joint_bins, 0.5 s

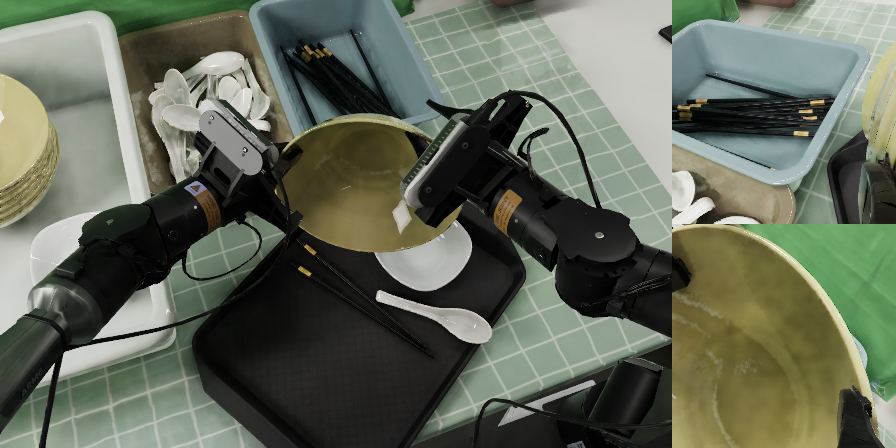R joints 35 58 -36 -85 21 52, 312 -177 273, 93 20 -32, 36 -71 61, 31. L joints -33 97 -62 75 -22 -56, 368 -40 204, 50 -78 -38, -87 -48 -15, 4. Camera 7 21 749, 43 -14 -89, -31 -95 0

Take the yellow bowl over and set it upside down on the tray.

136 118 130 147 137 110 83 128 129 129 126 127 131 0
